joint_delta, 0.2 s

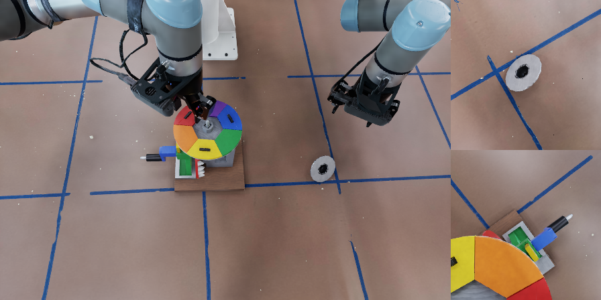R joints 39 -34 94 -113 115 98, 492 -40 234, 0 0 -100, -62 -78 1, 57. L joints -53 -109 -110 -81 -123 -16, 492 376 178, -1 4 -100, -52 -85 -3, 88. Camera 863 -5 804, -43 7 -90, 7 100 4

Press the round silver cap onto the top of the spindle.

R524535532424514479530 L500500500500500500499
